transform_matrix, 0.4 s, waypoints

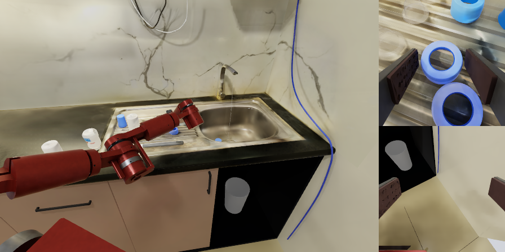R 415 -361 -113, 74 -2 -67, -1 -100 2, 94. L 753 419 18, 44 54 -72, 78 -63 0, 50. Base. Head 23 34. Camera 101 21 529, 76 33 -56, 39 -92 -1
right matrix: 0.674 -0.008 0.738 0.415 0.011 -1.000 -0.021 -0.361 0.738 0.022 -0.674 -0.113; gripper: 0.094
left matrix: 0.452 0.776 0.440 0.753 0.561 -0.631 0.537 0.419 0.694 0.004 -0.720 0.018; gripper: 0.050
base: 0.000 0.000 0.000
head: 0.398 0.598

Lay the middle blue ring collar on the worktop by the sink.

right matrix: 0.682 -0.008 0.731 0.415 0.012 -1.000 -0.023 -0.360 0.731 0.025 -0.682 -0.113
left matrix: 0.451 0.775 0.442 0.753 0.558 -0.632 0.538 0.419 0.696 0.004 -0.718 0.018; gripper: 0.024
base: 0.000 0.000 0.001
